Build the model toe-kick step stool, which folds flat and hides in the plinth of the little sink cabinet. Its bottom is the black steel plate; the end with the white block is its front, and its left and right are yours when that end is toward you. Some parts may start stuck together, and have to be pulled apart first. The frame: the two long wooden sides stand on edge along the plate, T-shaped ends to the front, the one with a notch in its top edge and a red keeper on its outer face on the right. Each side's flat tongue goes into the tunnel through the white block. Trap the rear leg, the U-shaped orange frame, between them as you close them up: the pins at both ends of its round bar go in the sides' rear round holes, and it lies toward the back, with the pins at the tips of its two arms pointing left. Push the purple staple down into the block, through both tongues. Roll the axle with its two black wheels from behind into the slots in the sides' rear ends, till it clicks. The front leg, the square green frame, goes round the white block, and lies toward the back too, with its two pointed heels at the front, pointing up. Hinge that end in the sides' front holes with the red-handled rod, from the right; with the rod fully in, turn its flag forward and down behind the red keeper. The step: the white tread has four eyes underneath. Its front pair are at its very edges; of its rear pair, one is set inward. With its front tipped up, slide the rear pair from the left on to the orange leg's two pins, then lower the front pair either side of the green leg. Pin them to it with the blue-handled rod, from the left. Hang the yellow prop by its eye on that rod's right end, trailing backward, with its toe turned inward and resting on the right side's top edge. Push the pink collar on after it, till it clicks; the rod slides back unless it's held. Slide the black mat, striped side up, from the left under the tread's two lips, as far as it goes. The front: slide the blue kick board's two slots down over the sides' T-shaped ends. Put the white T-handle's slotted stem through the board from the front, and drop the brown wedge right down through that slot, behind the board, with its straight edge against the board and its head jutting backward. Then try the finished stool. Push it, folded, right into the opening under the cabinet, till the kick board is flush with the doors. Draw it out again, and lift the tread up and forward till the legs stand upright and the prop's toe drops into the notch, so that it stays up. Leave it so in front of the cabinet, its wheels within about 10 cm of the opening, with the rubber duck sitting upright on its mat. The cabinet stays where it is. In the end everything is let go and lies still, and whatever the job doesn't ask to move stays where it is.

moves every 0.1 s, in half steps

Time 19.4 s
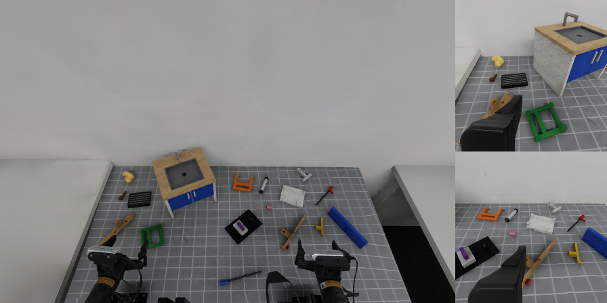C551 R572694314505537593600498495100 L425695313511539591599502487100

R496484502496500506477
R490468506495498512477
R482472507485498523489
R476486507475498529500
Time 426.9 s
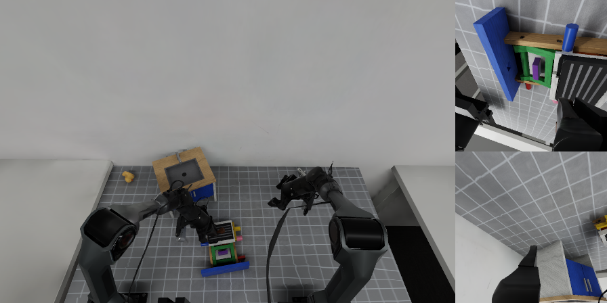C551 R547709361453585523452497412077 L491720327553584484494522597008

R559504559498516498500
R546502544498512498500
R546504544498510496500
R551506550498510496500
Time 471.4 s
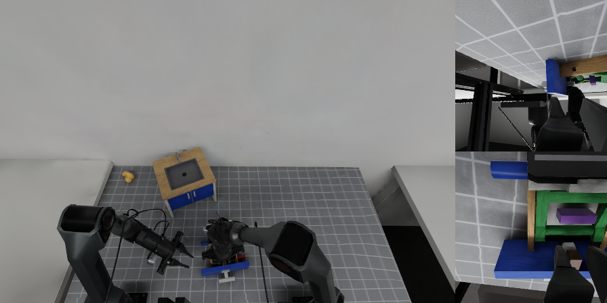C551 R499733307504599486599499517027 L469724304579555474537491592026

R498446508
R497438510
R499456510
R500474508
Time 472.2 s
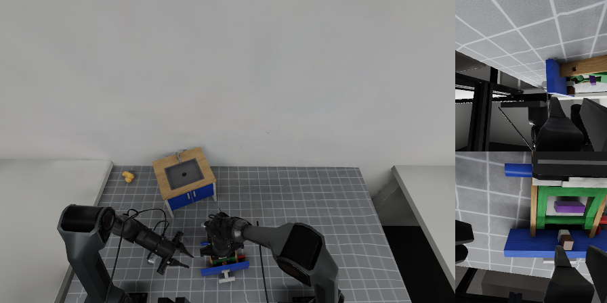C551 R498725307503599486598499518027 L469724304579555474537491592026

R500494504
R500498504
hold
hold
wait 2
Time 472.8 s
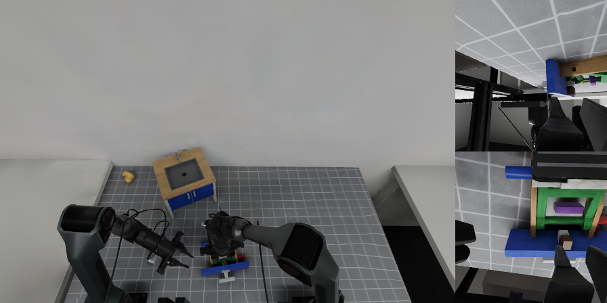C551 R498725308503599486598499517027 L469724304579555474537491592026

R499500512500494504540
R497500524500490510540 L500500498
R496498546503480518540 L500500498531522488500
R491498563505474526538 L500500500563544479500
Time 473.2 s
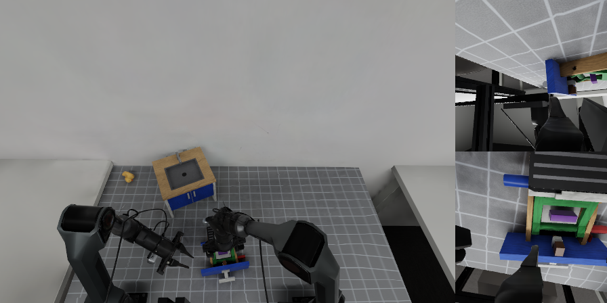C551 R499724312500599486597503524082 L469724304579555473542482589026

R490494575509470530524 L500500500587560472500
R490494579512468531509 L500500500595566469500
R496492582515468529500 L500500502599566469500
R498490586519468529500 L500500504598566467500
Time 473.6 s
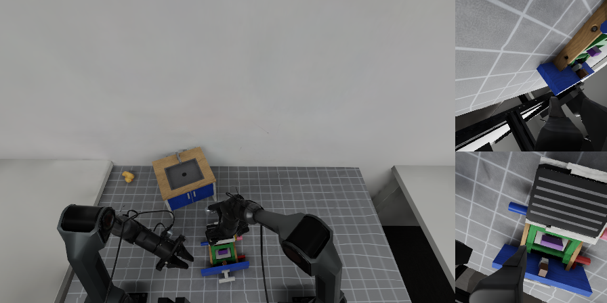C551 R499723325487599490590516541099 L469724303579554471561436547026

R504490588523468525500 L498500504599566469500
R508488590525470523500 L498500504599564469500
R505492562519480517500 L500500502569544479500
R509492562519480515500 L500500504567542479500
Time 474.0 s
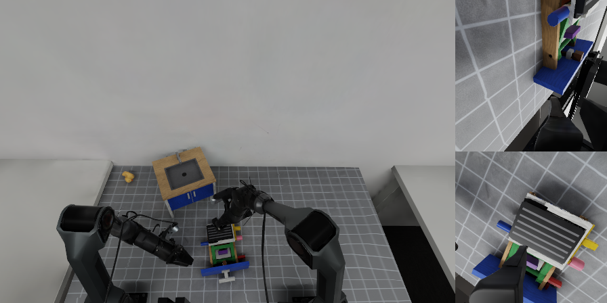C551 R502722338478597498581520556099 L469724303579554471554417490026

R513490567523478515500 L500500504573548476500
R511492558521482511500 L500500504561540481500
R517490565523482511500 L500500504563542479500
R522488571524482509500 L500500504571546476500
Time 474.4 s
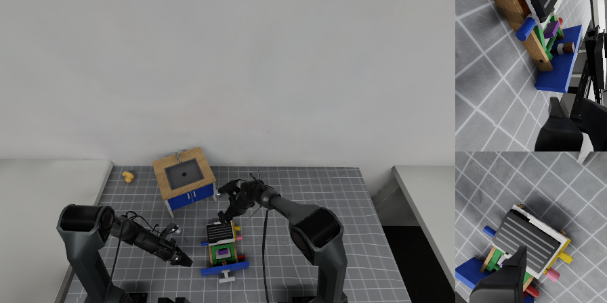C551 R505720347472596505573518566099 L469725303578555471536422449026

R519490561522484509500 L500500504563540479500
R525490565524484507500 L506496500540534490540
R531492567526482505500 L512494495518528501540
R527492561524484503500 L512494493508522504533
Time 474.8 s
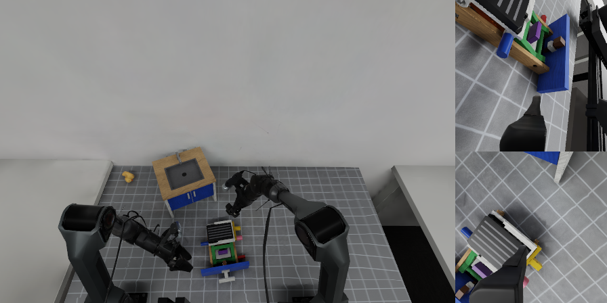C551 R511718357469594514565511575099 L470725302576557468521432429065

R533492562526486503500 L516490495514524503513
R539490566528486501500 L520488497518528503500
R537492560526488501500 L520488499518526503500
R520496539516492499500 L524488499522530503500
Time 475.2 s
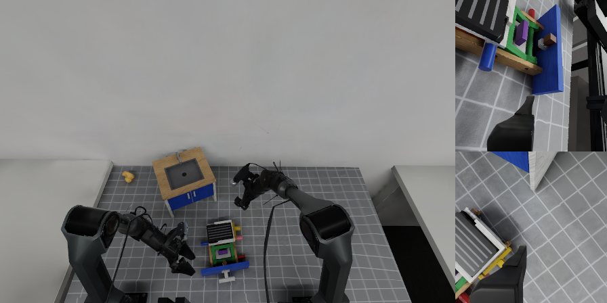C551 R518716366467592523559501581099 L472724300570560462511438423073

R505500522508496502500 L528486497526536503500
R497504510 L530486497528540505500
R496506508 L530486497528540505500
R496506506 L530488497528540505500
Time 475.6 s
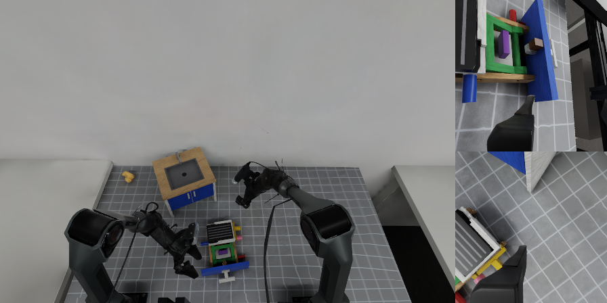C551 R518716367466591524557500582099 L477723299559567455494448415073

R496504506 L528488497528542505500
R498502506 L528490497528542505500
R498502504 L526492497528540505500
L526492497528540503500
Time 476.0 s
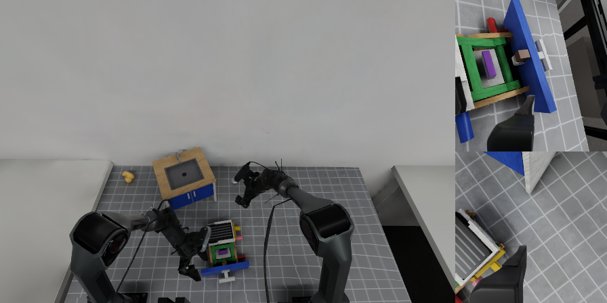C551 R518716367466591525558500581099 L481722297546574452474459412073

L526492499528540503500
L528492501528540503500
L528494503530540502500
L528494503530540501500
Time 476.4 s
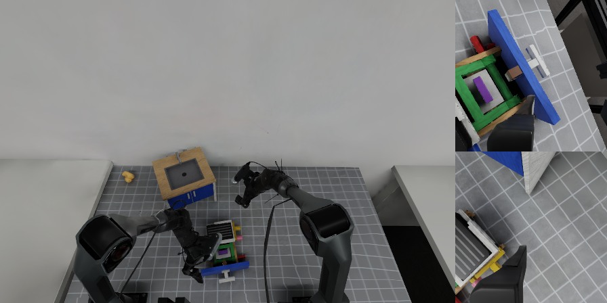C551 R518716367466591525558499581099 L484722296533581452455470416073

L530496502530540501500
L530496502530540501500
L532498504530538501500
L532500504530538499500
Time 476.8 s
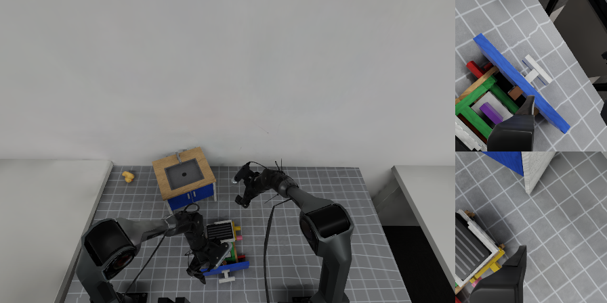C551 R518716367466591525558499581099 L489722295522588459436481425073

L532500504528538499500
L530504502528540501500
L528504503528540501500
L528506503528540501500
